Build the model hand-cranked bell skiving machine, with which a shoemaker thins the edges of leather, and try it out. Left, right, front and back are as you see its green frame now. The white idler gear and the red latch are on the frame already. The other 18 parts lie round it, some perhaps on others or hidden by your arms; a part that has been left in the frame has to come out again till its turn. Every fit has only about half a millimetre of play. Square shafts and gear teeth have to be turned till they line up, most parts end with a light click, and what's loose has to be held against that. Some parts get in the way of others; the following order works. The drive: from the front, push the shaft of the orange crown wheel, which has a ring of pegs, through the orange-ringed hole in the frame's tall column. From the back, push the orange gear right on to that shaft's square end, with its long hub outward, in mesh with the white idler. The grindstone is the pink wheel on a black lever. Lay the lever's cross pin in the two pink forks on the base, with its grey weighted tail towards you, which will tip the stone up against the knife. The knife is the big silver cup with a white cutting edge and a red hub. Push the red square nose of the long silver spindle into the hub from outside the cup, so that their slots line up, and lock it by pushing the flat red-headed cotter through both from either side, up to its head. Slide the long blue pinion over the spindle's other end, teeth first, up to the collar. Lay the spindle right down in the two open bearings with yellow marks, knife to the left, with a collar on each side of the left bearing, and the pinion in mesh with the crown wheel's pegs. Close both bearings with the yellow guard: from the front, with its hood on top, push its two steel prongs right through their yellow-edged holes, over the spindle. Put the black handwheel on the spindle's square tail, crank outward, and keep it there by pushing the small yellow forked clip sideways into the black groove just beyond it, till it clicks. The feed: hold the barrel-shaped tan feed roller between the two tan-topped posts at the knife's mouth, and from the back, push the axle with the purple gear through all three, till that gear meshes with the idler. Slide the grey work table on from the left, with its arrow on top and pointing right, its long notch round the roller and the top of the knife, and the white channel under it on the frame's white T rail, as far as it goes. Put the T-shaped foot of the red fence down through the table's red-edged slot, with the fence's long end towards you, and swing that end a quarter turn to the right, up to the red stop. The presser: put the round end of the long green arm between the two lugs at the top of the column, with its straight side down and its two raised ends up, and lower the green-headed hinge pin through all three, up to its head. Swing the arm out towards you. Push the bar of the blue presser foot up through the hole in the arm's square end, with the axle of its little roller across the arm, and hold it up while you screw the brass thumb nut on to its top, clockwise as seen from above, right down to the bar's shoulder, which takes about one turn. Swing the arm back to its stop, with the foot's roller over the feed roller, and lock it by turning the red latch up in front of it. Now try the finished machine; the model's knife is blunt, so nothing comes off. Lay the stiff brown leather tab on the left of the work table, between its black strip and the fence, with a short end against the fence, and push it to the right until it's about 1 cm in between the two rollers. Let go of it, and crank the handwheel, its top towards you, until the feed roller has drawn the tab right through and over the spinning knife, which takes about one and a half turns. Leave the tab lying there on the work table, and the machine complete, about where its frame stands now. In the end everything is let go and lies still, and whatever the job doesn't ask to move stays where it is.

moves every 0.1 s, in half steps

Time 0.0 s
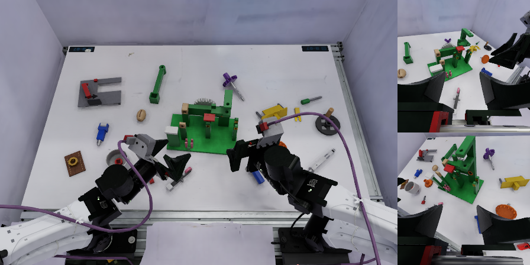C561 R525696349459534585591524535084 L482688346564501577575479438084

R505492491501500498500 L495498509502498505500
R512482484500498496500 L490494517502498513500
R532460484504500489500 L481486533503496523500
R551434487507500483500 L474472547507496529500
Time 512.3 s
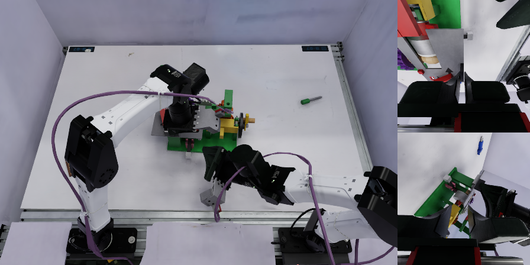C561 R500706347424550542449414511039 L477705363506600499490499401008

L535498499497500485493
L540498497499504481493
L547498499500504479493
L551498499499506477493
L556496499500506475493
L556496499500506475493
L557496500500506475493
L557496500500506475493
L556496499500506475493
L555496501500506475493
L555496501500506475493
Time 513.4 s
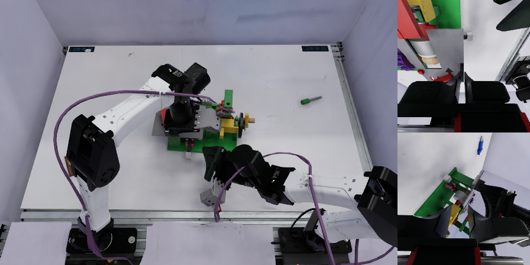C561 R500706347424550542449414511039 L478705363506600498490499401008

L553496500500506475493
L550496501500504475493
L540498502498504478493
L532498504499502481493
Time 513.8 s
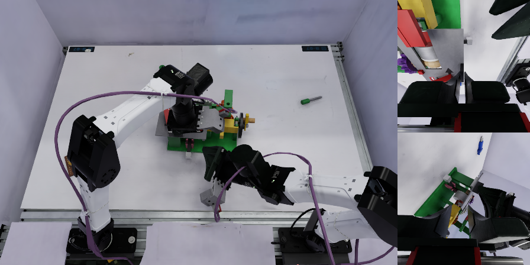C561 R500706347424550542449414511039 L480705363509600499489500401008

L530498503499502481493
L530496503499502481493
L526498503500502484493
L521498503500502488493
L515498502500500491493
L508500502500500496493
L504500500499500497493
L502500501500500500493
L502500501500500500518
L502500501500500500518
L500500500500500500517
L480500498499496506500
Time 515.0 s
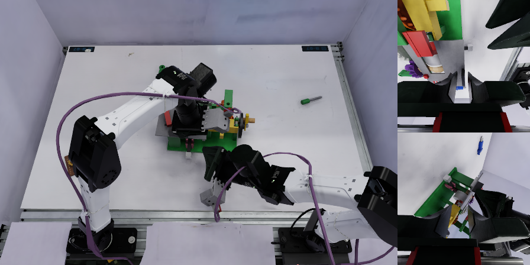C561 R500706347424550542449414511039 L485705363514599499487501401025

L466502499498494512500
L467502498498496512500
L471502498499496511500
L472502500499496511500
L477502501500496509500
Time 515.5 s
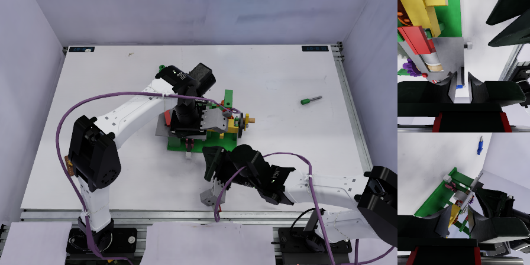C561 R500706347424550542449414511039 L483705363512599499487501401025

L483502502499498506500
L490504501
L495504502
L497506501497500501500
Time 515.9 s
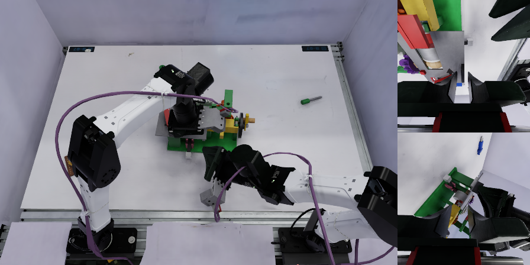C561 R500706347424550542449414511039 L481705363510600499489500401025

L500506500
L500506500
L503504499
hold
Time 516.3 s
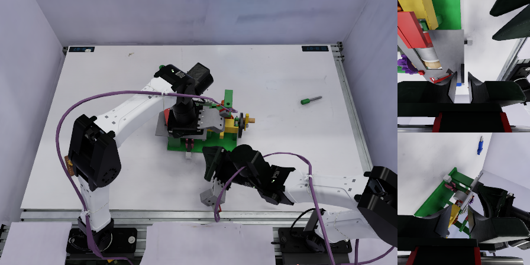C561 R500706347424550542449414511039 L481705363509600498489499401025

L504494500
L504488500
L503468499
L502446501
L501436503504498493500
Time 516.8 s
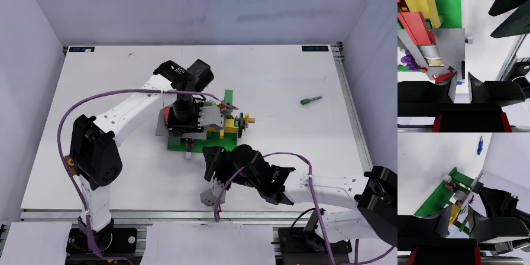C561 R500706347424550542449414511039 L481701364509600499489500401025

L496434503503494490500
L490448510505488480509
L487450520509482468509
L487450527513476457522
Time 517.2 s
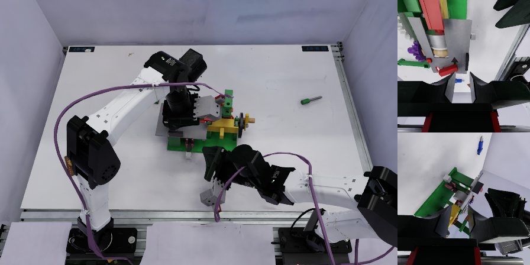C561 R500706347424550542449414511039 L478696367514599501495501400035

L493444528517476450516
L501450531522476444527
L508462534523478442516
L516476525518486455512
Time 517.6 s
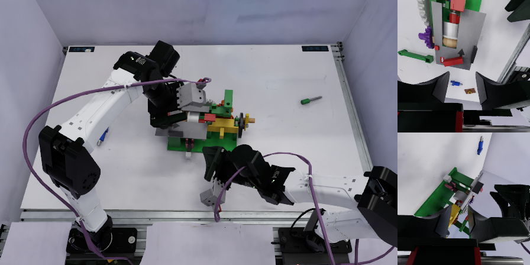C561 R500706347424550542449414511039 L472692370531595510510508401064

L519480527519488458507
L524484527522492462506
L516490520519492462505
L512482523521492463500
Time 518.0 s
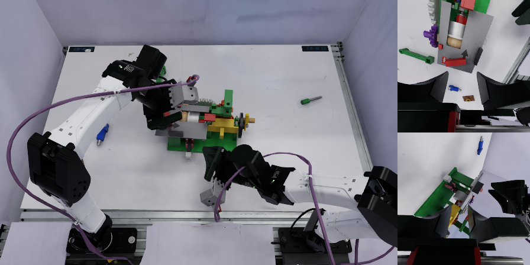C561 R500706347424550542449414511039 L471695372540590516517511402070

L516476525522494464500
L518476521523494467500
L515480518520496468500
L516478516518496471500
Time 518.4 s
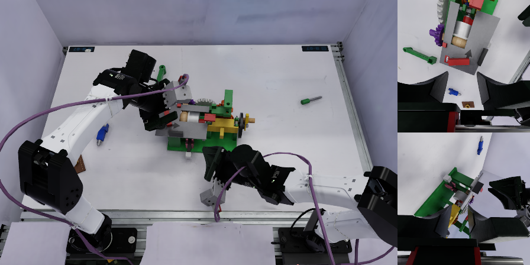C561 R500706347424550542449414511039 L469696374547585523522514403070

L519472515516498475500
L523470513514500478500
L525470509513502482500
L522474506511502485500
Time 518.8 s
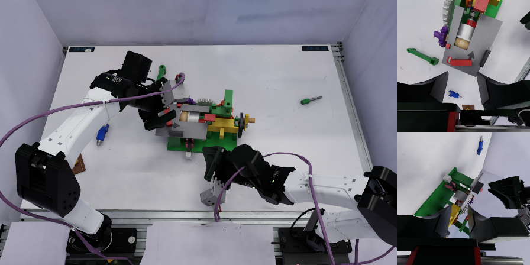C561 R500706347424550542449414511039 L470695375550583526524516404070

L519476504510502487500
L517478503509502489500
L513484501505502491500
L509492500
